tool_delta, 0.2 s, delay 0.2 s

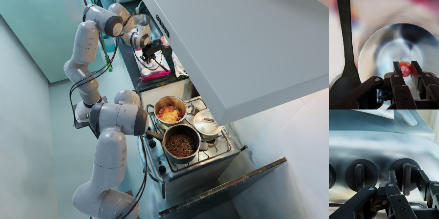R -167 1222 715, 28 96 10, -35 0 94, 30. L -148 1163 1246, 2 100 -3, -78 0 -62, 17. Camera 1223, -1 83 56, 100 1 0

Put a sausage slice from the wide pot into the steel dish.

R500501500500499499470 L499498518501501500508
